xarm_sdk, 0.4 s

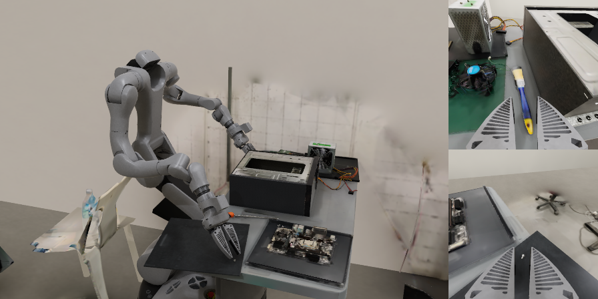R 570 -445 36, 62 -37 -70, -51 -86 0, 29. L 429 382 74, 69 -14 -71, -13 -99 6, 47. Camera 955 -1606 884, -32 88 -34, 94 34 0
right.set_servo_cartesian([569.7, -444.9, 36.0, 179.8, -45.9, -30.7])
right.set_gripper_position(205)
left.set_servo_cartesian([429.2, 382.2, 73.9, 174.8, -44.7, -4.1])
left.set_gripper_position(330)

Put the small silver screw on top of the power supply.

right.set_servo_cartesian([572.6, -447.1, 33.2, 179.7, -46.0, -30.7])
left.set_servo_cartesian([429.2, 382.2, 73.9, 174.7, -44.7, -4.0])
left.set_gripper_position(340)
